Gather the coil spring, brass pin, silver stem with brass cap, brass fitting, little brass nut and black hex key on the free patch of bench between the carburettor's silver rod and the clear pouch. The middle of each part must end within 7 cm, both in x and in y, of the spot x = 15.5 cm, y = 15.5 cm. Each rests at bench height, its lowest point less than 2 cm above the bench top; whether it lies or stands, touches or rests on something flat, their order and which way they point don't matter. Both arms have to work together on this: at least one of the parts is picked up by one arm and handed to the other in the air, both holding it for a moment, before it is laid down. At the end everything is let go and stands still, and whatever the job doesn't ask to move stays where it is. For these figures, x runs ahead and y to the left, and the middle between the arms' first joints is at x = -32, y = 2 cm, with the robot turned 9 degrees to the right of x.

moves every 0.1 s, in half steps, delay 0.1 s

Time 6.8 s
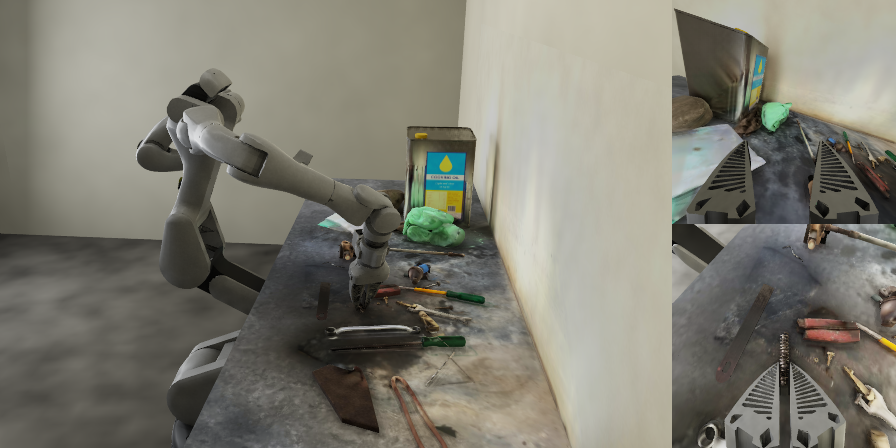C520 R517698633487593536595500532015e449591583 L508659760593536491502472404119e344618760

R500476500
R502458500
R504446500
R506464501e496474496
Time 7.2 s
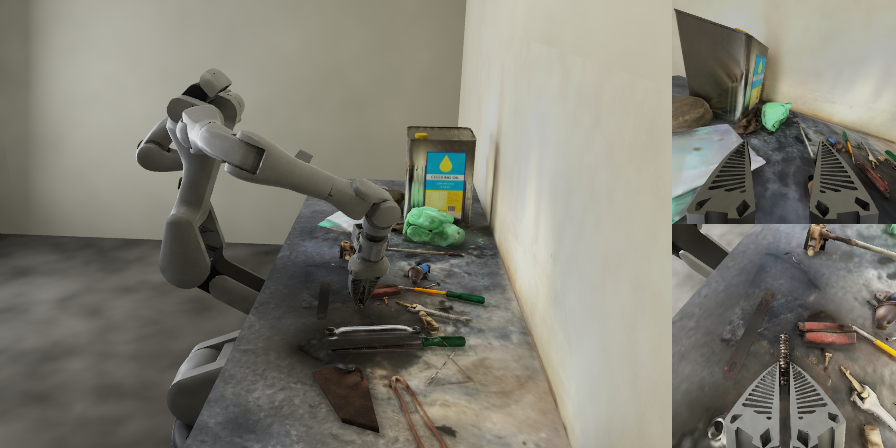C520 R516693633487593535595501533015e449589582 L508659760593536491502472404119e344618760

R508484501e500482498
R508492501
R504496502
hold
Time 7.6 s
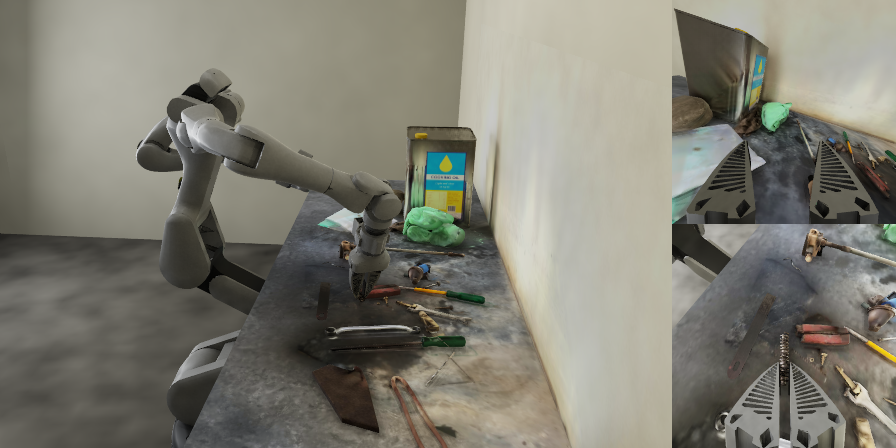C520 R517690633487593535595501532015e449587582 L508659760593536491502472404119e344618760

hold
hold
hold
R503482512502500496490 L503500488506508501460
R506466523505502494490 L506500479512516499460
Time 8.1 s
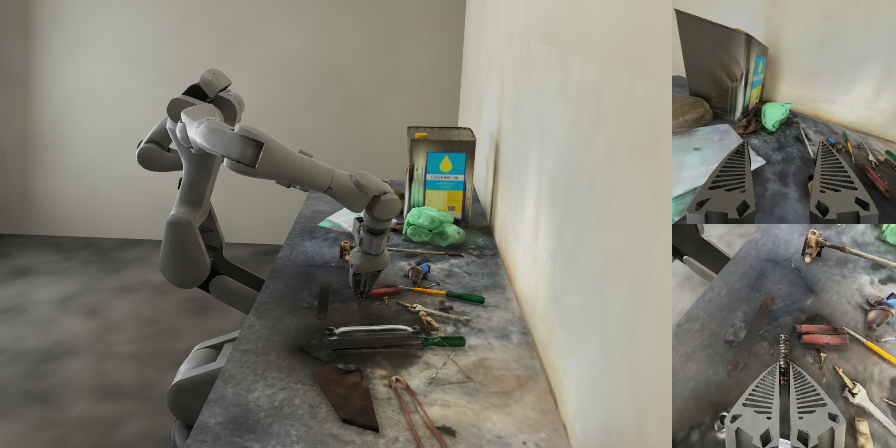C520 R517689634488593536595500533015e448586582 L508659759593537491501473404109e345618762

R513454544509504491490 L514500459520528500460e524526595
R519446564511506487490 L520502446526538501467e544540619
R522452577512504485490 L523498430532546499478
R524462581512504485490 L526496426532548497500
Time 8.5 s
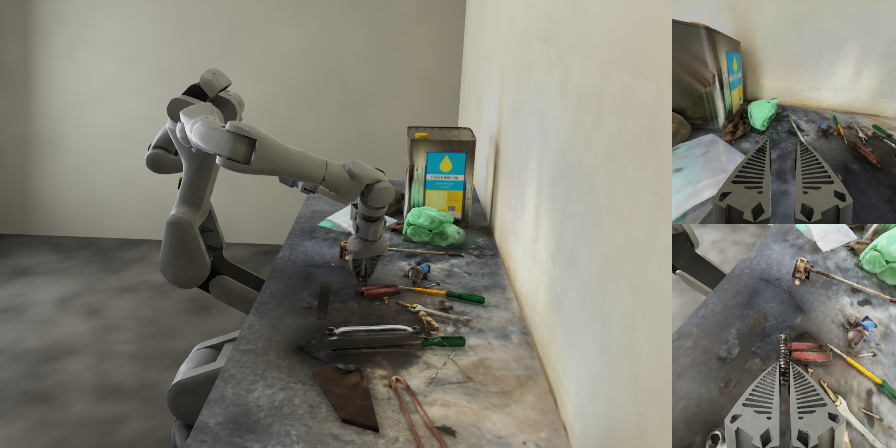C520 R519681644495590542595491530015e445584580 L511661752589540477481488403043e351623778

R523472585513504487490 L528496429534550498500
R521478585513504487490 L527496430534550500500
R519484586511504487490 L527496432536548500500
R517488586511504489490 L529496435534548498500
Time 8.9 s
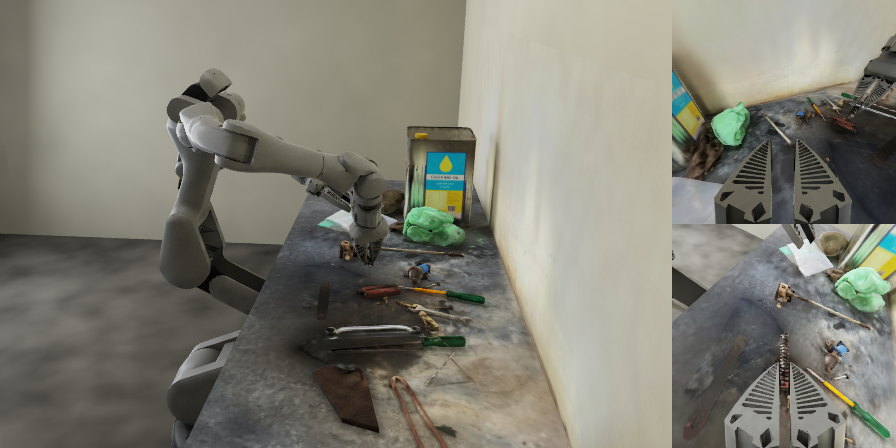C520 R524675662505586551594479526015e445584580 L515661737577549459449509415041e373632801

R517488586511504489490 L529496437534548498500e678478603
R517488588511504489490 L527496436536548498500e688454590
R515488588509504489490 L530496443539548496500
R515490586509502489490e523524512 L532492445537548496500
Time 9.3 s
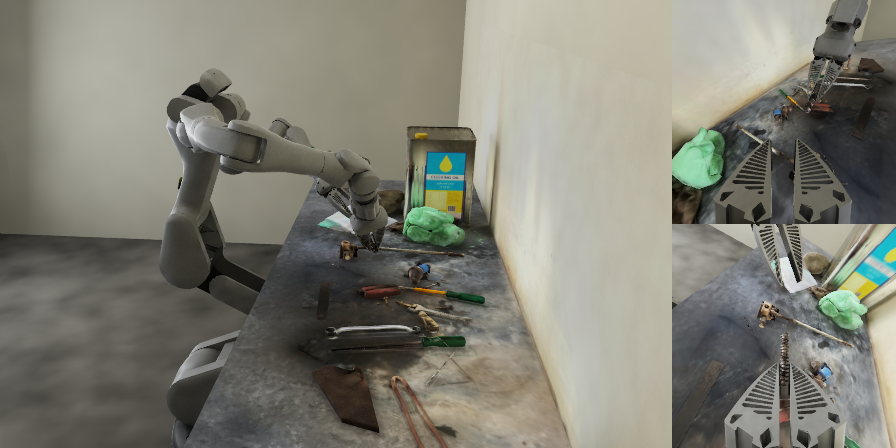C520 R528672680515580558593468521015e448585582 L518662722559560447423525442041e408628819

R511494568509502493490e519526512 L535488453535544494500
R499510546506502499490 L540482460533538493500
R501504524 L537478472523528492500
R501500508 L540470486517518490500e579424498
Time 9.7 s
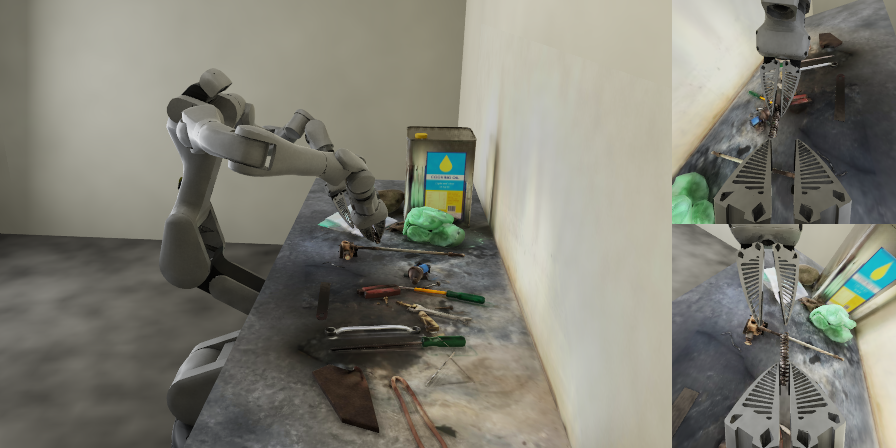C520 R530670693519576562591463518015e451587584 L520665710542573445409533475041e440613824

L523478492509510493500e540452500
L526476503503502492500
L510492501
hold
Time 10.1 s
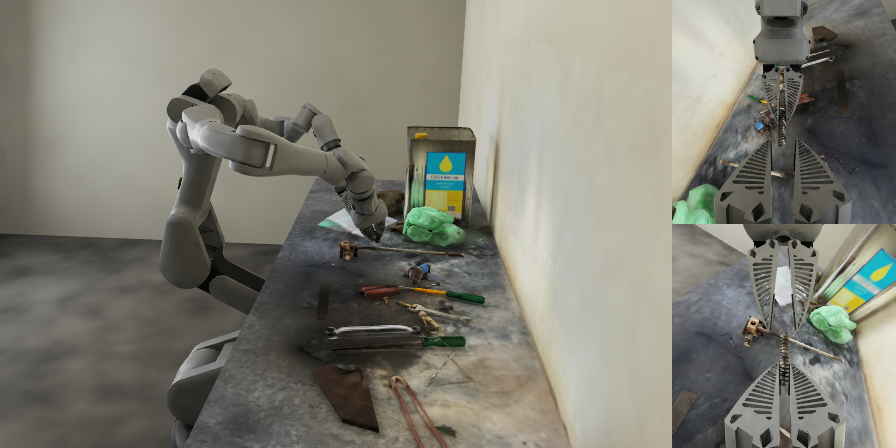C520 R530670693519576562591462518015e452587584 L524662709541574447409538483041e449605824

hold
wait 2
L507512493
L512520485
L516512486
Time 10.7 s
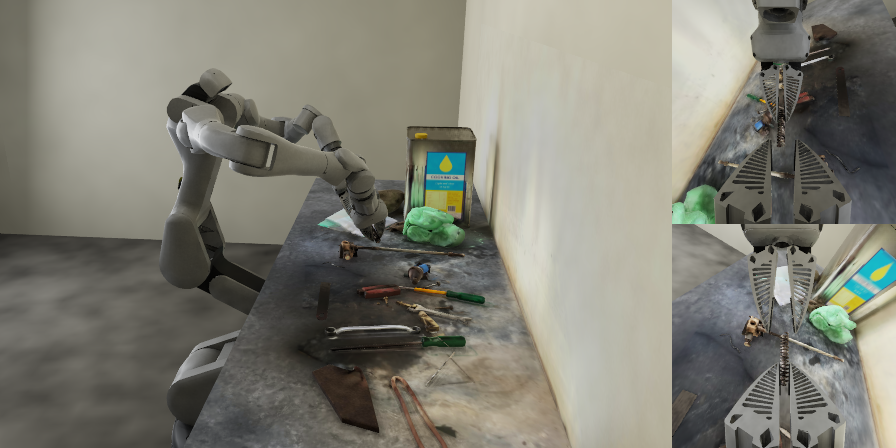C520 R531670693519576562591463517015e452587584 L524664708540575447409537483041e450605823

L515506488
L513508487
L511506489
L509504491e510492497
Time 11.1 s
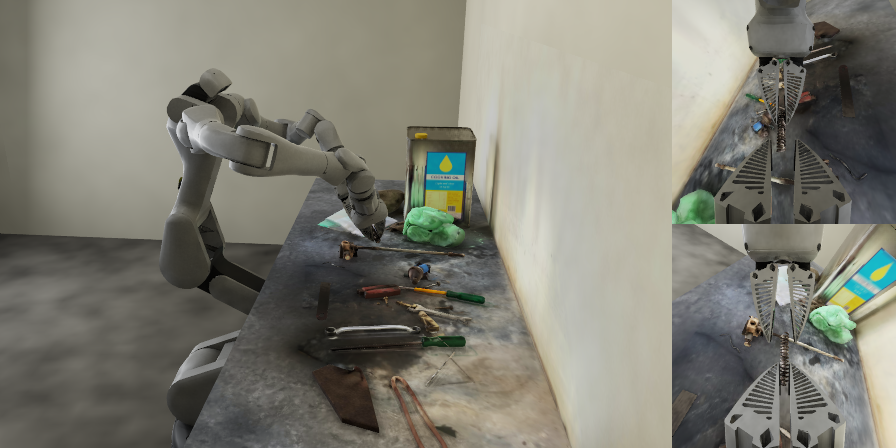C520 R531670693519576562591462517015e452587584 L526667706540575447409538483041e452607821

L507502495e508488501
L508500497
L505504494
L507506493
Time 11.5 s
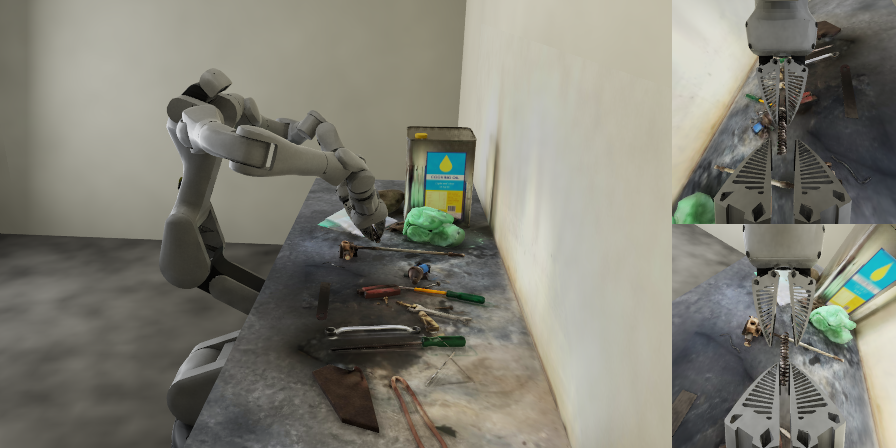C520 R531670693519576562591463517015e452587584 L527668705541574447409538483041e454606821

L509506495
L505500494498500500460
L502498496498500500460
L500498498500500500482
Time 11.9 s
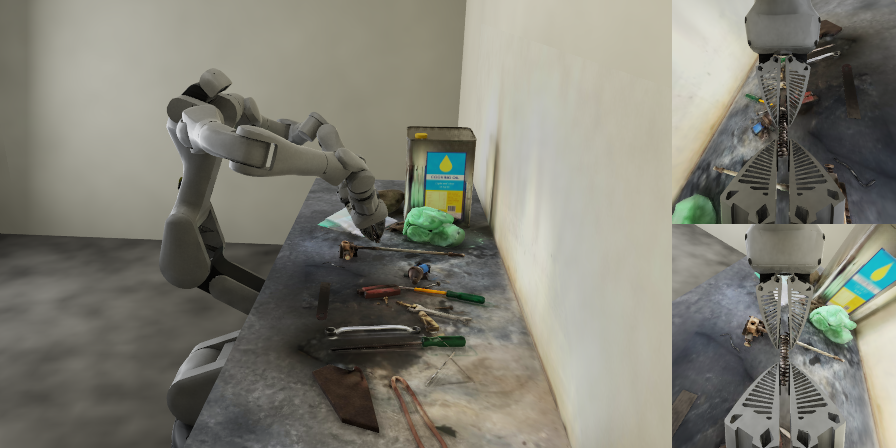C520 R530670693519576562591463518015e452587584 L528669704541574447409538483018e455606820

L500498498500500500484
L500498498500500500484
L498498498500500500484
hold
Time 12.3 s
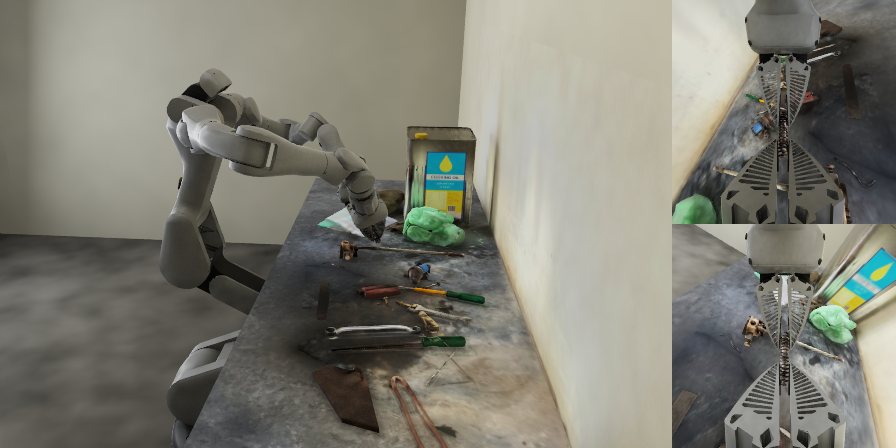C520 R531670693519576562591463517015e452587584 L529669704541574447409538483017e455606820

hold
hold
hold
R500500498500500500516
R500500498500500500516
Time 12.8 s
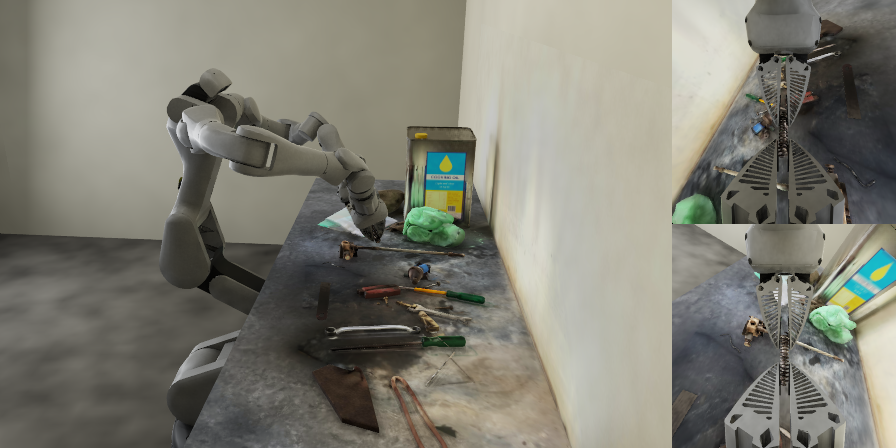C520 R531670693519576562591463517016e452587584 L529669704541574447409538483017e454606821

R502498484496506504514 L496502518496498504490
R503496470493514507500 L492508537493498505490
R506496446487524513492 L476530574493496511490
R506498428482532516491 L467536599490496517490
